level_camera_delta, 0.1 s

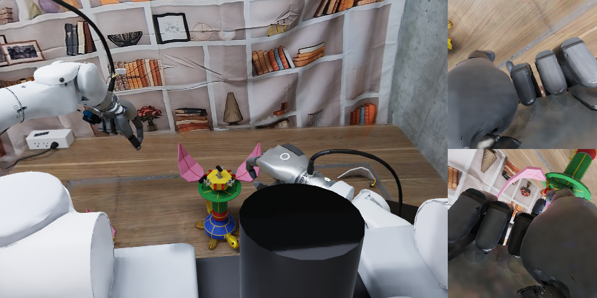R 70 582 663, -34 82 47, 31 57 -76, 5, tips -27 -164 221, -25 -174 222, -7 -148 128, 12 -151 122, 32 -151 116. L -231 573 797, 15 97 -19, -23 22 95, 25, tips -41 151 230, -41 184 230, -12 147 136, 10 150 133, 29 151 125. Camera 813, 0 59 81, 100 0 0

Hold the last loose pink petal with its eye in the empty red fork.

R500500500500500500499i500500500 L472524491496488501499t500499500i500500500r500500500
